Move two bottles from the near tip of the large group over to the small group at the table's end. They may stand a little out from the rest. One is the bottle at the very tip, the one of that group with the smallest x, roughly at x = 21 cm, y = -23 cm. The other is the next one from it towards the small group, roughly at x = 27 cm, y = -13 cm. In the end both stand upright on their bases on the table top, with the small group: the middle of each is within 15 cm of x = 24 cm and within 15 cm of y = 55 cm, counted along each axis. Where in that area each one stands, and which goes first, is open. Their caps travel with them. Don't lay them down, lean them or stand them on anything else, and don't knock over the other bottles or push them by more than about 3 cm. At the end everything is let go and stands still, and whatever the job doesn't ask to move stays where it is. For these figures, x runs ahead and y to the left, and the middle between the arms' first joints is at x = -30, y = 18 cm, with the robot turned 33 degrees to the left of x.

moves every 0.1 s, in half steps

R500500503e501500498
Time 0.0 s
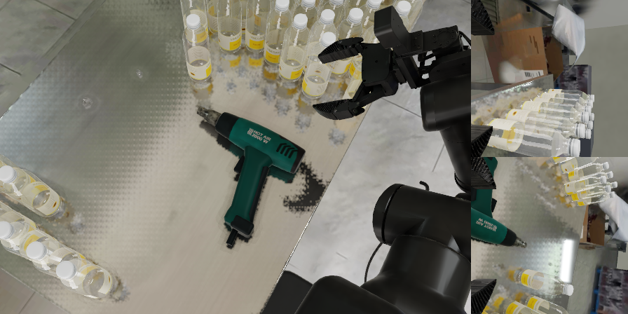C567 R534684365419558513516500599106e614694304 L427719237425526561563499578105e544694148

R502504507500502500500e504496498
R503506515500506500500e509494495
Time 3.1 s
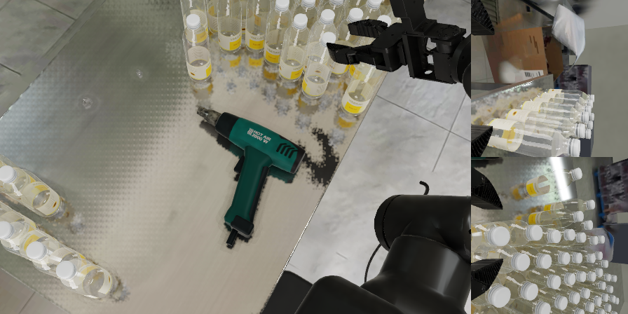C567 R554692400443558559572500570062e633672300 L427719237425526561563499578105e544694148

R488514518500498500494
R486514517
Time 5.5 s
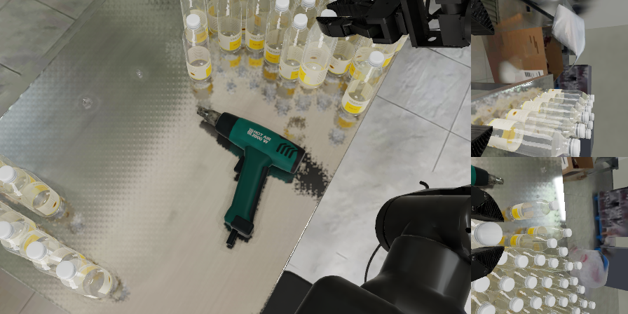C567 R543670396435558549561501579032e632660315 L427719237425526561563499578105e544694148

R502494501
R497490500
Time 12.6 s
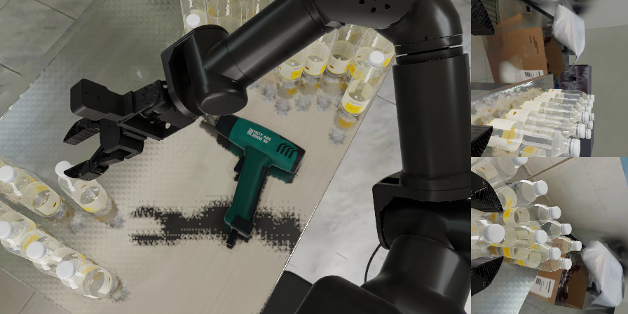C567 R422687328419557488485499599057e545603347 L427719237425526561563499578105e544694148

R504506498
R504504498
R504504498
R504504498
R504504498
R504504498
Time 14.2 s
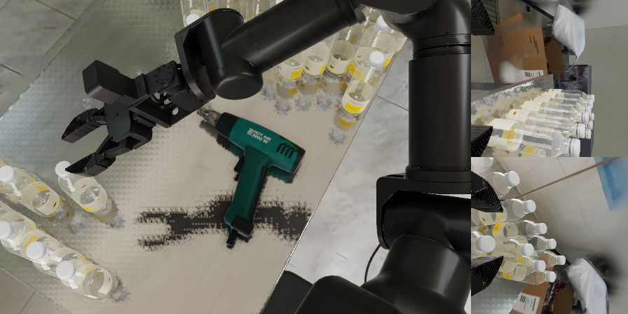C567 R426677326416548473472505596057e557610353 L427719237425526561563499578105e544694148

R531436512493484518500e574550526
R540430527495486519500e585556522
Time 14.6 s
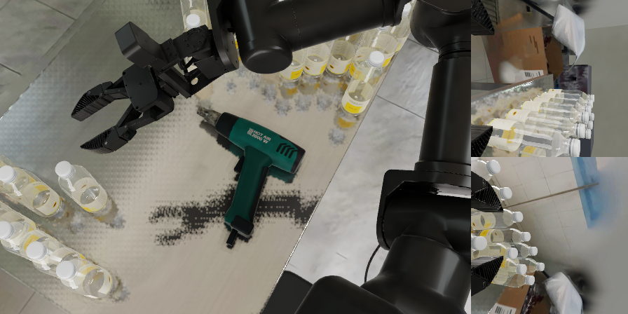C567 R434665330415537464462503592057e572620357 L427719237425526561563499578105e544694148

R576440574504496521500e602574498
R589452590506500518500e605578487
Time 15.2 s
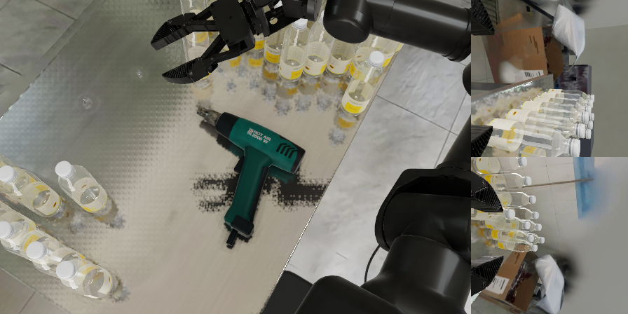C567 R470656363409529471466487593057e606646348 L427719237425526561563499578105e544694148

R661518625510528498500e590576424
R676534616506532492500e582570414
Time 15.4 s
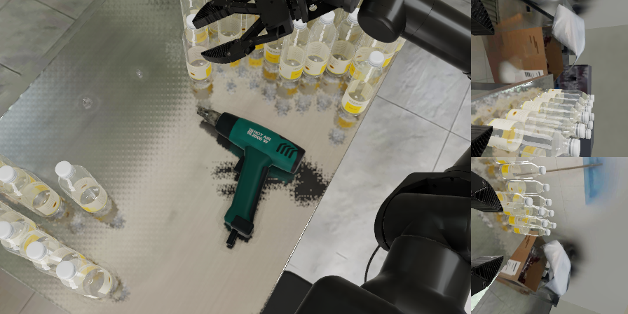C567 R487659375407532481475484596057e615654339 L427719237425526561563499578105e544694148

R688544605503534490500e574566405
R696552589499536489500e563558399
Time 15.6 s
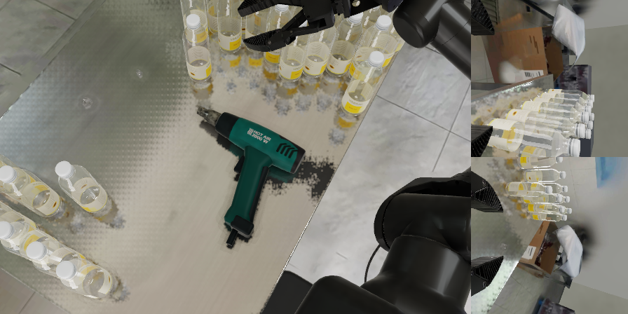C567 R507665385407536493486484598057e622660330 L427719237425526561563499578105e544694148

R700556571496538486500e553552396
R702560550493540484500e544544394
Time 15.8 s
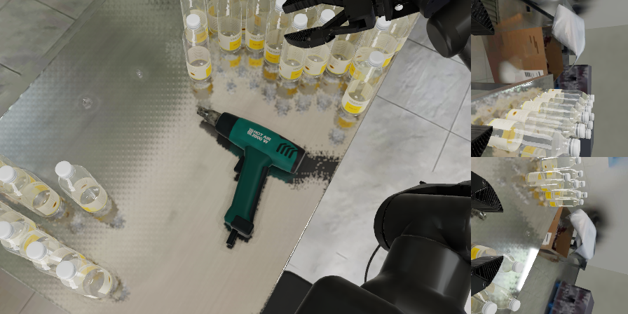C567 R522670391409541502495486599057e627665322 L427719237425526561563499578105e544694148

R695558529489540486500e534538397
R685554510487536487500e527530403
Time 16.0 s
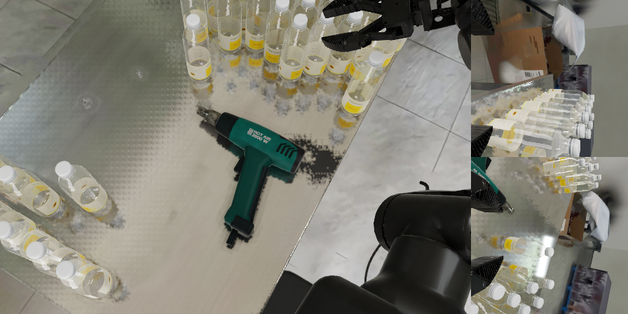C567 R547678394413547514512491599057e631670309 L427719237425526561563499578105e544694148

R667550496489534488500e519524410
R649544487488532490500e513518420
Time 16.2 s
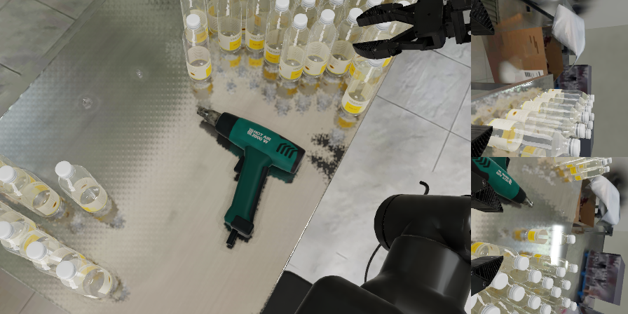C567 R564683393417552522523495597057e632672300 L427719237425526561563499578105e544694148

R626536478488526490500e508512432
R600526478491520492500e504508447
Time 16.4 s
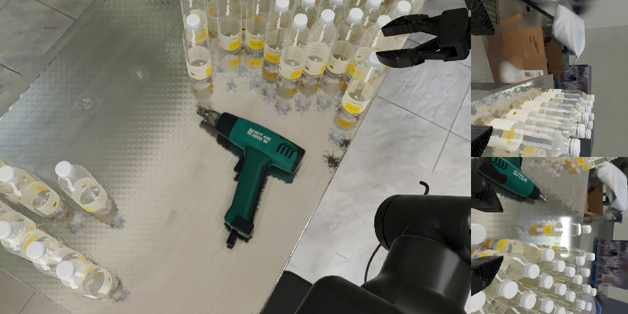C567 R576687391421555527531498595057e633673294 L427719237425526561563499578105e544694148

R571518482494516495500e501506460
R543512488497510497500e502502476
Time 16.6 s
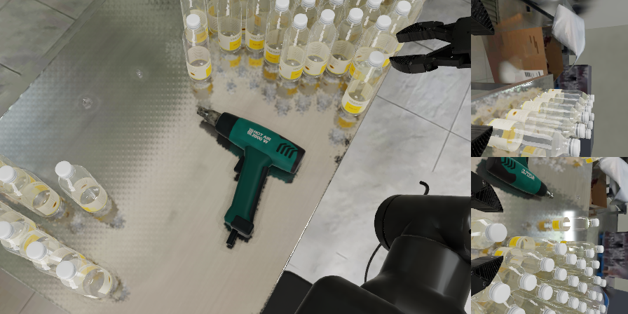C567 R582688389423557529536500593057e633674290 L427719237425526561563499578105e544694148

R517504495e500500490
R506500499
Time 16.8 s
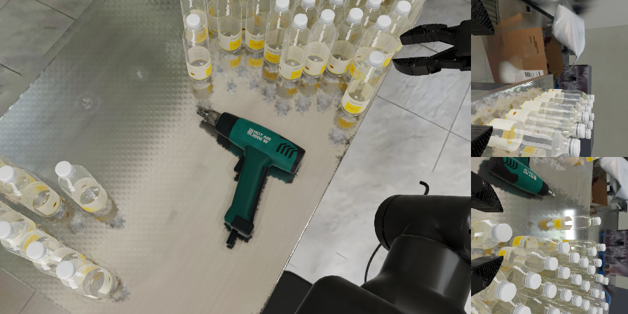C567 R583689389423557530536500593057e633674289 L427719237425526561563499578105e544694148

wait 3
R495502503
R489508504
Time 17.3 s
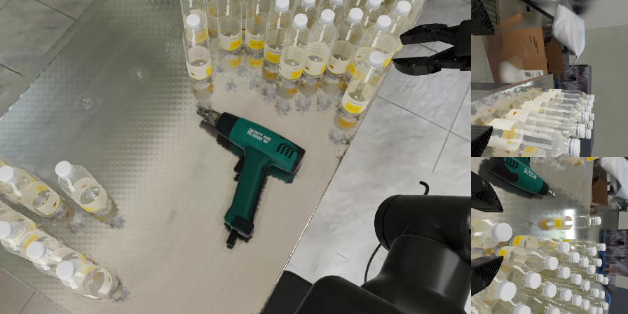C567 R583689389424557530537500593057e633674289 L427719237425526561563499578105e544694148

R481514505
R478516505
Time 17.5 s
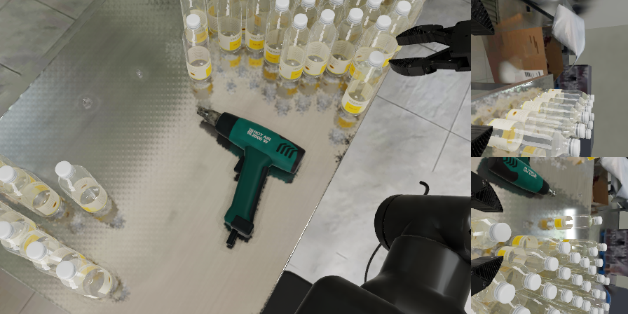C567 R581691390424557530537500593057e633675289 L427719237425526561563499578105e544694148

R478516505
R478516505
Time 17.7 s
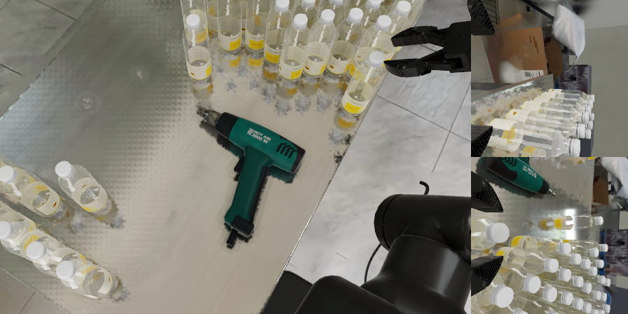C567 R580692390424557530537500593057e632676290 L427719237425526561563499578105e544694148

R477516507
R477518507
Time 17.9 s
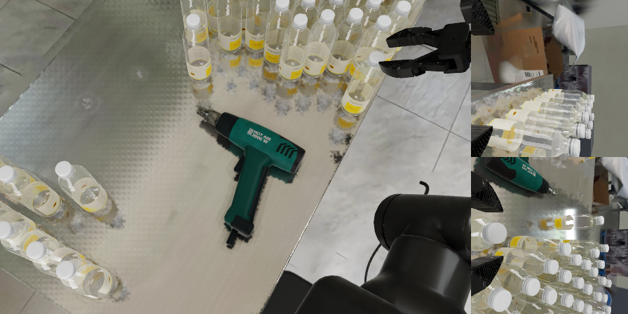C567 R577694391424557530537500593057e632677290 L427719237425526561563499578105e544694148

R479518506
R479518506
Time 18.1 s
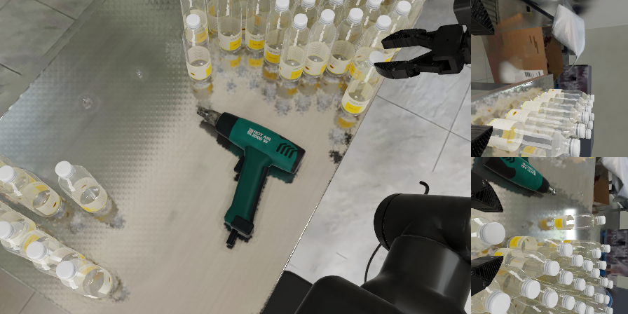C567 R576695391424557530537500593057e631677291 L427719237425526561563499578105e544694148

R482516506
R482514506
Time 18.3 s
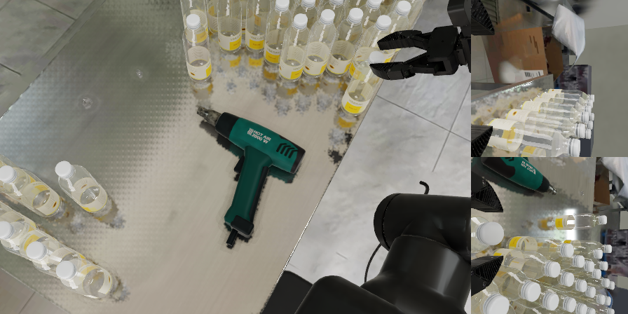C567 R574698392424557530537500593057e631678291 L427719237425526561563499578105e544694148

R489506504500500500463
R493502502500500500463
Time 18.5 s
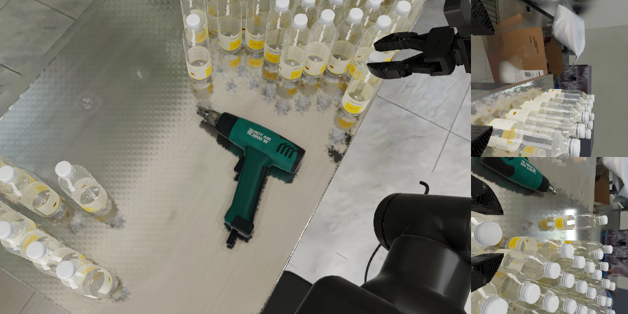C567 R573698392424557530537500593041e631678292 L427719237425526561563499578105e544694148

R497500500500500500471
R499500502500500500488
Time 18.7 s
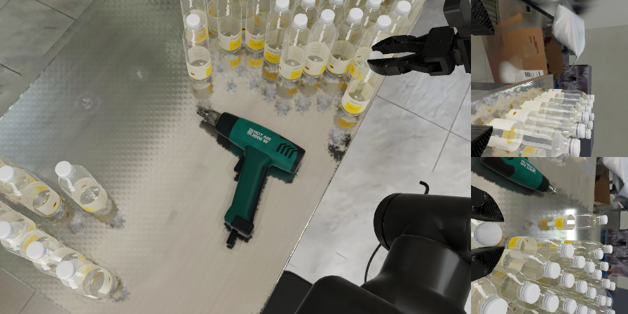C567 R573698392424557530537500593032e631678292 L427719237425526561563499578105e544694148

R499500502500500500489
R497500500500500500489
R497500500500500500489
R497484500
R497468500
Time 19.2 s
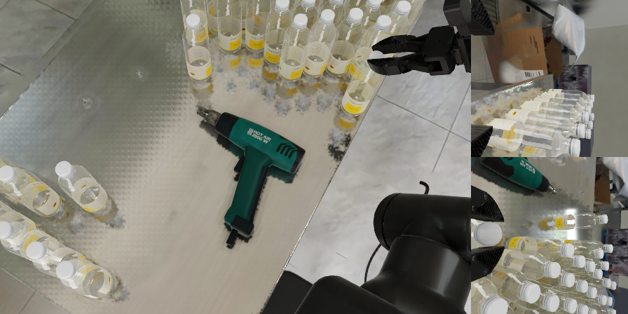C567 R573697392424558530537501593032e631678292 L427719237425526561563499578105e544694148

R491436498
R487412497503496500490
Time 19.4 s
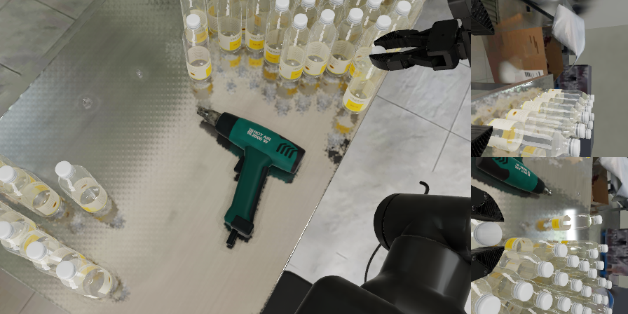C567 R572691392424558529537502593032e632676294 L427719237425526561563499578105e544694148

R473396489504488501490
R461394481503484500490
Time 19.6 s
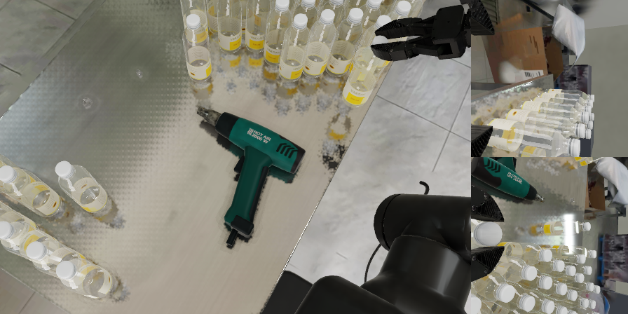C567 R569681390422557526533502594032e633673298 L427719237425526561563499578105e544694148

R455410479503482500490
R457426480504482498490
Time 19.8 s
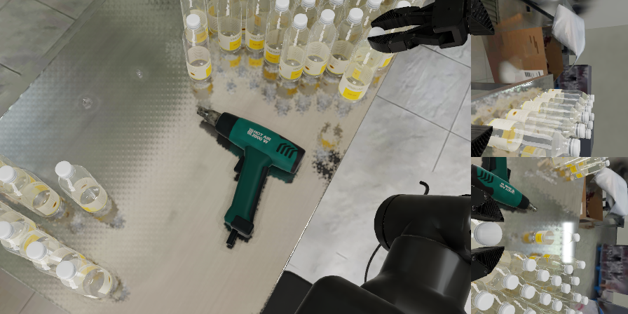C567 R565673388421557521526501596032e633669303 L427719237425526561563499578105e544694148

R476462491503490500490
R491484498
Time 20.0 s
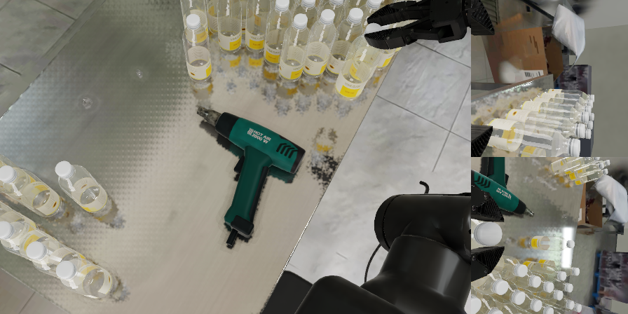C567 R563670387420558519523500597032e633668305 L427719237425526561563499578105e544694148

hold
hold
R500496503
R499496502
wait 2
R493496502503498500490e499498504
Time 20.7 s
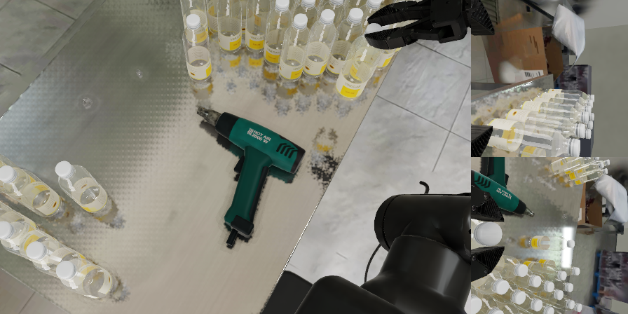C567 R563670387420557519524500597032e633668305 L427719237425526561563499578105e544694148

R475492503503492500490e497494516
R448490501504484501490e493490531
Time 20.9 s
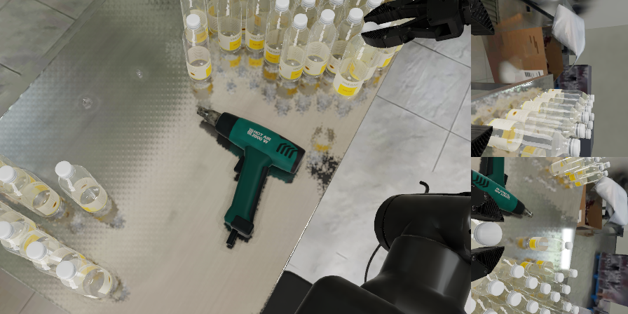C567 R559669387420557517520499598032e633667307 L427719237425526561563499578105e544694148

R422488501506478502490e490484544
R399486498509474502490e486480556
